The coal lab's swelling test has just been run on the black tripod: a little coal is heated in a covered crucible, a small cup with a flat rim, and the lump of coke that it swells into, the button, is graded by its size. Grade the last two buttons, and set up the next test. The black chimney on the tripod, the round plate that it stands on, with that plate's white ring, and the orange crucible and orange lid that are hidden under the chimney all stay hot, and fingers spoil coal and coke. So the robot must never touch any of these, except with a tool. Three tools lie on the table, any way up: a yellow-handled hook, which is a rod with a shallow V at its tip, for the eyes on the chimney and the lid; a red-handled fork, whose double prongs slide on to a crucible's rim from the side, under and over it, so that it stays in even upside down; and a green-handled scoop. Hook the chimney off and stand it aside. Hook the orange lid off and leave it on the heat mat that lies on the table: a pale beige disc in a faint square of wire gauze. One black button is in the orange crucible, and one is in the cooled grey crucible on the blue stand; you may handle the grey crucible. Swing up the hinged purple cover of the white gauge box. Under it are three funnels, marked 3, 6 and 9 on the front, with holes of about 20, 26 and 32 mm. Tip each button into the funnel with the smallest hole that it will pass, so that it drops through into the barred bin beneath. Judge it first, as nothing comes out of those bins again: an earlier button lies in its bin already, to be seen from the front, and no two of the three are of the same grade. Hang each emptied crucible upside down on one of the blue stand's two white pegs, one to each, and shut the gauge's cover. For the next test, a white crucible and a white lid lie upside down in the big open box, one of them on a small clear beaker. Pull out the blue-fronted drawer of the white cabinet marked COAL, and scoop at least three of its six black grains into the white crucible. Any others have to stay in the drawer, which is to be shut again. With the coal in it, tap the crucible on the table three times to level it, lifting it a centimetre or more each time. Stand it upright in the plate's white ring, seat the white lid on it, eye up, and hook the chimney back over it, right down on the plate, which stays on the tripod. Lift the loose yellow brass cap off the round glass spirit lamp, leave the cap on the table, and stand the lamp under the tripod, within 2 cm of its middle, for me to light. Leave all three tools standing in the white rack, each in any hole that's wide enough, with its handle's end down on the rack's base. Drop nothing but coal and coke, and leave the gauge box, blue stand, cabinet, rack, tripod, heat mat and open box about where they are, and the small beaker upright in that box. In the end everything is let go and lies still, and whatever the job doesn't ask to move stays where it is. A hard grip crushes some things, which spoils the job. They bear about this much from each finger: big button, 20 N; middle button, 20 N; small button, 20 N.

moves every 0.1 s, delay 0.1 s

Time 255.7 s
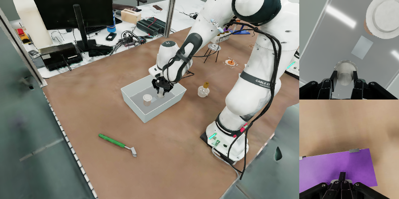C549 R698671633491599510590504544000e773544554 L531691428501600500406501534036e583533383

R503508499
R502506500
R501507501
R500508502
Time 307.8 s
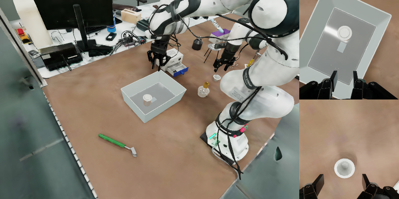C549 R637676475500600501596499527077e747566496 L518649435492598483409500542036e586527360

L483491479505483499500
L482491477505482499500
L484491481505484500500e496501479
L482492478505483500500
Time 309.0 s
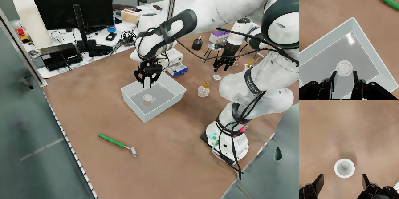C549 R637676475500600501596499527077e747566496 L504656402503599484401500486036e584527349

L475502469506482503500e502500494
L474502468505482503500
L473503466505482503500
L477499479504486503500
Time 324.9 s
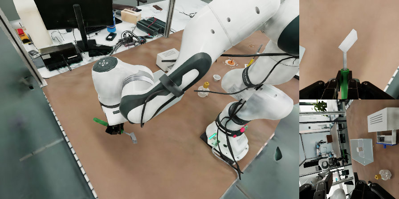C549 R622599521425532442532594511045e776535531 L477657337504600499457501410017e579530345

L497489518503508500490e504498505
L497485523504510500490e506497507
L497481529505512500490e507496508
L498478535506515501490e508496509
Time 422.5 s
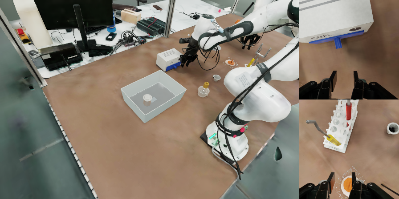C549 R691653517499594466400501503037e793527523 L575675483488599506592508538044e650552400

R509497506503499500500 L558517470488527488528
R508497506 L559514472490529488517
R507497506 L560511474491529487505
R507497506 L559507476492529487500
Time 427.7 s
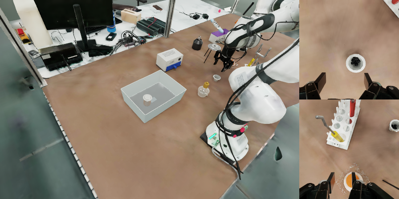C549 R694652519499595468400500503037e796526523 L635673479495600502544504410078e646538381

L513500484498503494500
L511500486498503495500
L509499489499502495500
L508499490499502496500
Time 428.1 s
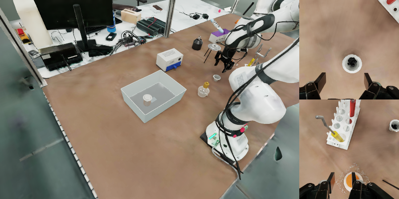C549 R694652519499595468400500503037e796526523 L636674477496600501543502410078e645537380

L507499491499502496500
L507499492499502496500
L506499492499502497500
L506499493499501497500
L506499493499501497500
L506499493499501497500
L506499493499501497500
L506499493499501497500
L506499493499501497500
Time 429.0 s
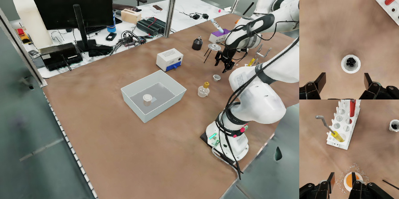C549 R694652519499595468400500503037e796526523 L637674476497600500543501410078e644537380

L505499494500501497500
L503499496
hold
hold
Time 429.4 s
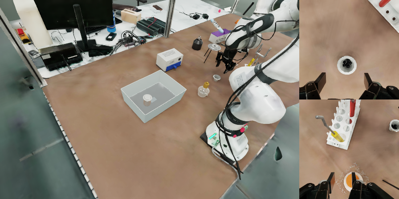C549 R694652519499595468400500503037e796526523 L638673474500600499542499409078e642536379

L498500502
L498500503
L499500502
L499500502
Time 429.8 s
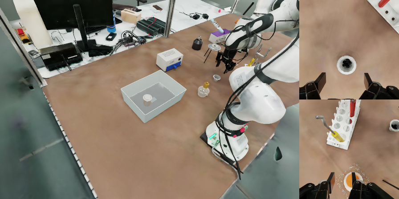C549 R694652519499595468400500503037e796526523 L638673474500600500542500409078e642535379

L499500502
L499500502
L499500502
L499500502
L499512501
L499523501
L499532500
L497536501
L495532503
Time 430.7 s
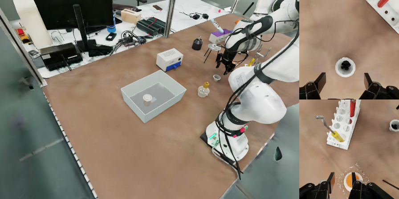C549 R694652519499595468400500503037e796526523 L639678473502600500541499409078e642536381

L494530504500499503500
L495528505500499503500
L496524505499499503500
L496523505499499503500
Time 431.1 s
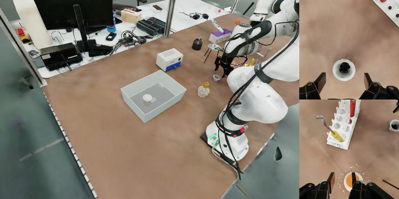C549 R694652519499595468400500503037e796526523 L638683473501600501540500409078e645538383

L496522506
L497521507
L497522507
L497523507
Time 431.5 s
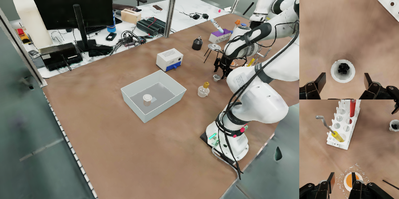C549 R694652519499595468400500503037e796526523 L638685472501600500540500408078e646540385

L497523507
L497521507
L497519507
L498516507
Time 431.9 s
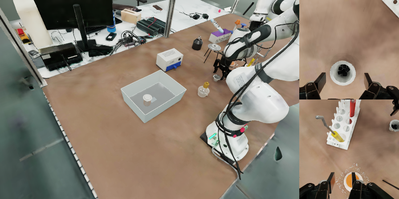C549 R694652519499595468400500503037e796526523 L638687473500600501540500408078e647541386

L498515506
L498514506
L498514505
L498514505
L498514505
L498514505
L498514505
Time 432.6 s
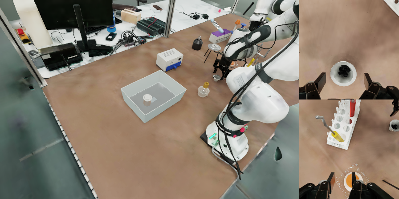C549 R694652519499595468400500503037e796526523 L638688473501600501540500409078e648542387

L497514504
L496511503
L497508501
L498504500
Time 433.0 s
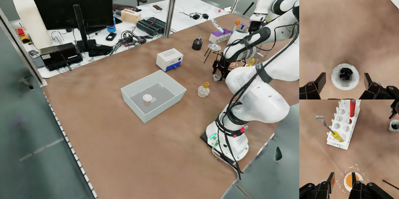C549 R694652519499595468400500503037e796526523 L637691474499600501541501409078e650544388

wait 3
L500500498
L501500498
L501500498
L501500498
L501500498
L501500498
L501500498
L501500498499500499460
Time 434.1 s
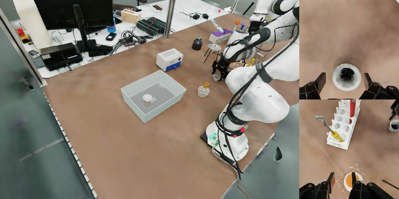C549 R694652519499595468400500503037e796526523 L637691475499600501541501409078e651545389

L501500498499500499460
L500500499500500499460
L500500499500500500460
L500500499500500500460
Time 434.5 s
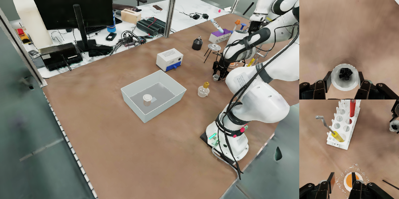C549 R694652519499595468400500503037e796526523 L637691474499600500541500409056e651545389

L500500499500500500460
L500500499500500500460
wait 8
L500484499
L500468499
L501468499
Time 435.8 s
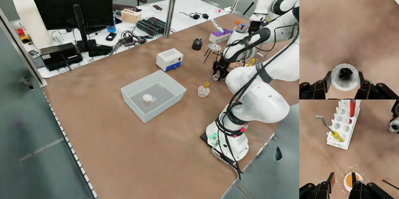C549 R694652519500595468400500503037e796526523 L637690475499600500541501409056e651544388

L503472497
L503482494
L501489492
L499499492
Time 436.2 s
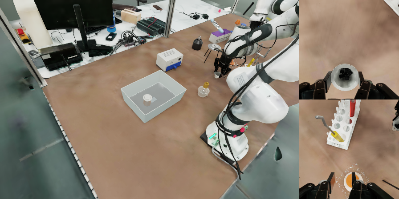C549 R694652519500595468400500503037e796526523 L638685476500600501540501409056e649542386

L498505492
L499505493
L499508495
L498509498
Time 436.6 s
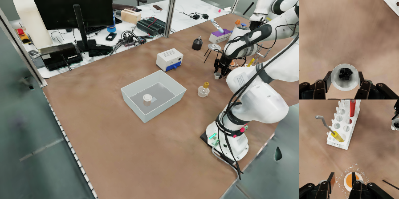C549 R694652519500595468400500503037e796526523 L638686475500600500540500408056e649543386

L497510499
L497510501
L496511503
L496511504
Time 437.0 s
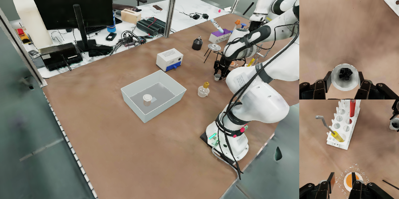C549 R694652519500595468400500503037e796526523 L638689473501600498541498409056e649543388

L496511505
L496508505
L496504506
L496503506
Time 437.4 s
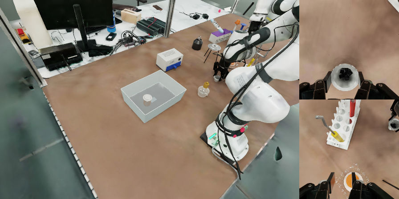C549 R694652519500595468400500503037e796526523 L638691473501600498541498409056e650544389

L496503506
L496503506
L496503506
L496503505
L496503504
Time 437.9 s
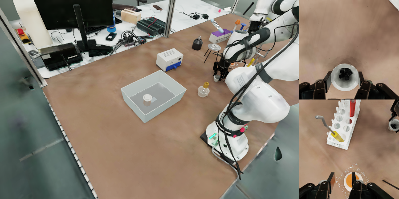C549 R694652519500595468400500503037e796526523 L638691474500600500541499409056e650544389

L497503502
L497503501
L497503501
L497503501
L497503501
L497503501
L498503500
L498503500
L498503500
L498503500
L498503500
L498485500
L498467500
L498468500
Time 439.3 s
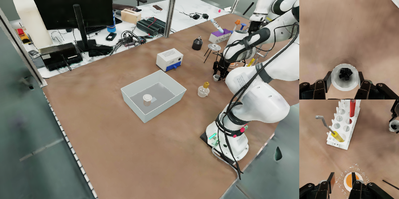C549 R694652519500595468400500503037e796526523 L637691475500600500541501409056e650544388

L501472496
L506481491497499498490
L505486488497499498490
L505494488497499498490
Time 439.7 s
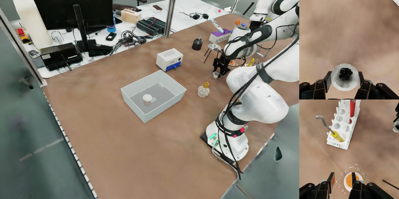C549 R694652519500595468400500503037e796526523 L636686477498600503540504408056e651543386

L505500488497499498490
L505501488497498498490
L504505489497498498490
L502506491497498498490
L502507492498498498490
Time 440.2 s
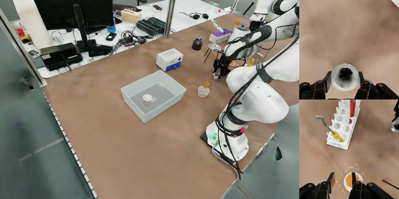C549 R694652519500595468400500503037e796526523 L637688476498600502540502408056e651544387

L502507494
L502507496
L502506498
L502506499
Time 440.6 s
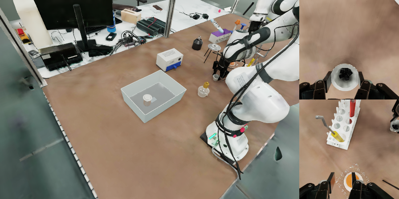C549 R694652519500595468400500503037e796526523 L637691474499600500541500409056e651545388

L502503500
L502503499
L502503499
L502503498
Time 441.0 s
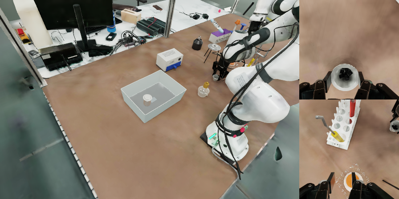C549 R694652519500595468400500503037e796526523 L637691475500600500541500409056e651545388

L502503498
L502503498
L502503498
L502503498
L502503498
L502503498
L502503498
L502503498
L502503498
L502485498
L502467498
L502467498
L504471495
L507480490498499498490
L506486487497499498490
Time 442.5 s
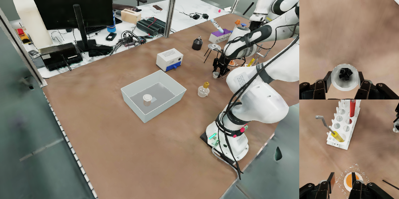C549 R694652519500595468400500503037e796526523 L636686478498600503540504409056e651544387

L504495486496499498490
L504501486496499498490
L504502487496498498490
L503505488497498498490
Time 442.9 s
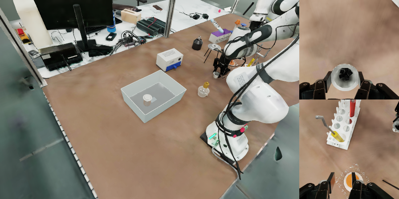C549 R694652519500595468400500503037e796526523 L637687477498600503540503408056e650543387

L502506490497498498490
L502507492
L502507493
L502507495
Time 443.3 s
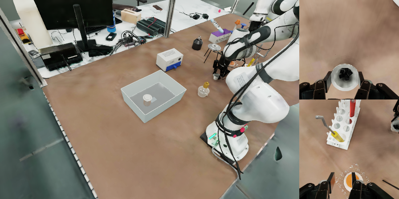C549 R694652519500595468400500503037e796526523 L637689475499600500541501409056e650544388

L502507497
L502506499
L502503500
L502503500
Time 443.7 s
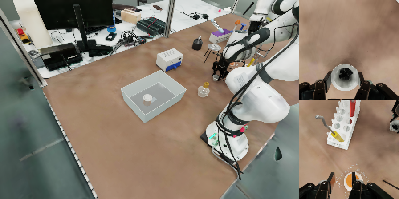C549 R694652519500595468400500503037e796526523 L637691474499600500542500409056e651545389

L502503499
L502503499
L502503498
L502503498
L502503498
L502503498
L502503498
L502503498
L502503498
L502503498
L502503498
R497508502494506500500 L502488498
R494515504489513499500 L502473498
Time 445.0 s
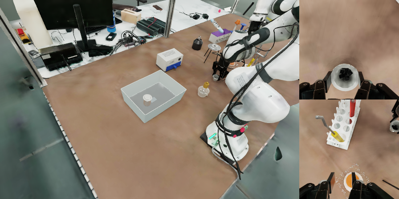C549 R694652519499595468400501504037e795527523 L637691475500600500542500409056e651545388

R491521507485518498500 L505459501500495500490
R490525511484519498500 L508446502500490500490
R490521511487515499500 L512451497498490498490
R489519512487516499500 L517456496497484497490
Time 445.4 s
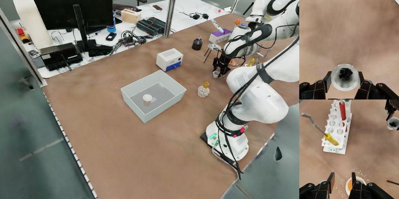C549 R693657520496590456402504519037e791528525 L636684478497600503545504411056e651543386

R488517512485517499500 L518463497497479496490
R489515513483520499500 L517463505497474497490
R491515516482521499500 L517461512497473498490
R493512516484519499500 L514460520497476499490
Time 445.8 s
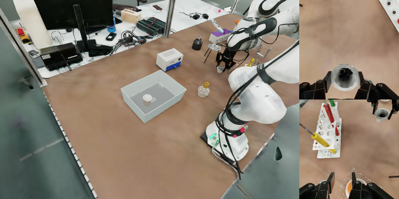C549 R690662522488582445407510535037e785530528 L641675481499600503562503422056e650541382

R494509515485517499500 L509461527497480500490
R495506513486516499500 L503462532496482502490
R496502509490511500500 L498473523496487503490
R497502509491511500500 L493475526496491504490
